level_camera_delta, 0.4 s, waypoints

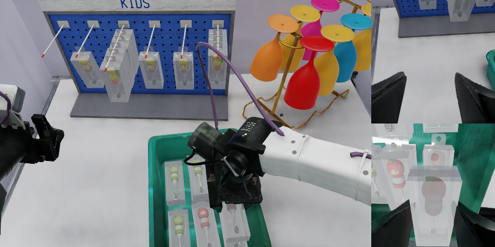R 75 630 295, -3 97 23, 100 0 9, 47. L -321 475 396, 13 25 96, 99 0 -13, 66. Camera 751, -3 76 65, 100 4 0

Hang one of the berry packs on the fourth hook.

R476441553530488519488 L500500500500500500499
